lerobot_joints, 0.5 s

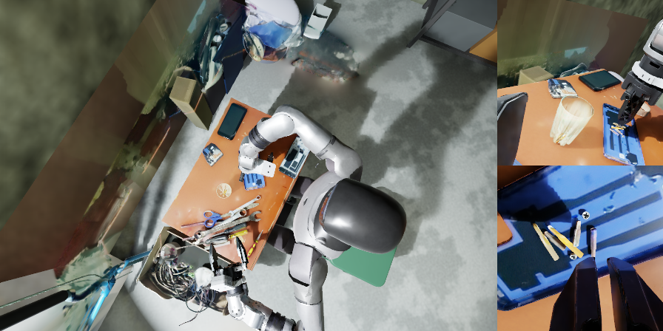R joints -110 -31 127 6 -9 -28 31, 248 -59 41, -1 0 -100, -21 98 0, 6. L joints 40 61 26 -20 -79 -1 -54, 201 193 191, 65 -76 -1, -71 -62 34, 77. Camera 173 94 933, 9 -19 -98, -90 -44 0
{"right_j1.pos": -109.6, "right_j2.pos": -30.9, "right_j3.pos": 126.6, "right_j4.pos": 5.8, "right_j5.pos": -8.8, "right_j6.pos": -27.7, "right_j7.pos": 31.0, "right_grip.pos": 8, "left_j1.pos": 40.4, "left_j2.pos": 61.0, "left_j3.pos": 26.2, "left_j4.pos": -20.0, "left_j5.pos": -78.8, "left_j6.pos": -0.6, "left_j7.pos": -53.9, "left_grip.pos": 95}

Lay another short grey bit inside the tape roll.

{"right_j1.pos": -109.2, "right_j2.pos": -30.2, "right_j3.pos": 127.1, "right_j4.pos": 6.7, "right_j5.pos": -9.2, "right_j6.pos": -27.6, "right_j7.pos": 30.7, "right_grip.pos": 7, "left_j1.pos": 40.4, "left_j2.pos": 61.0, "left_j3.pos": 26.2, "left_j4.pos": -20.0, "left_j5.pos": -78.8, "left_j6.pos": -0.6, "left_j7.pos": -53.9, "left_grip.pos": 96}
